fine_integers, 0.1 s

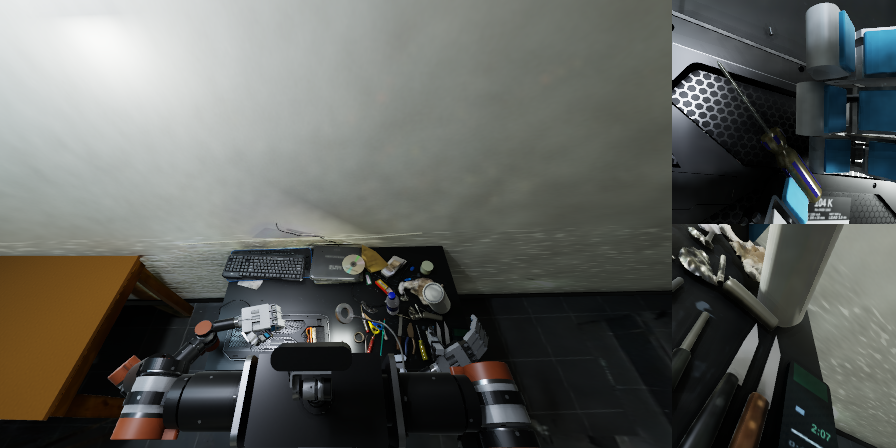R 276 -490 110, 77 -3 -64, 3 100 0, 141, tips -102 -34 149, -164 -200 127, -135 -219 125, -105 -237 123. L 288 274 33, 6 3 -100, 69 -72 2, 0, tips -99 73 131, -85 93 120, -48 86 87, -23 101 76. Camera -57 -63 1253, 63 3 -78, 1 -100 -3
27607,-49037,11005,398,22676,-165,14116,-10160,-3384,14941,-16380,-20042,12691,-13457,-21873,12507,-10506,-23654,12315,28806,27364,3336,-29119,-11670,-1021,0,-9866,7294,13075,-8550,9322,11987,-4788,8631,8697,-2343,10089,7571

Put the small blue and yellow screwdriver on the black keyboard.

27608,-49037,11005,398,22676,-165,14080,-10161,-3365,14944,-16382,-20044,12689,-13475,-21897,12489,-10541,-23704,12280,28801,27369,3255,-29167,-11558,-1020,2300,-9909,6947,13305,-8980,10023,12580,-6417,11620,12444,-3632,12759,11648
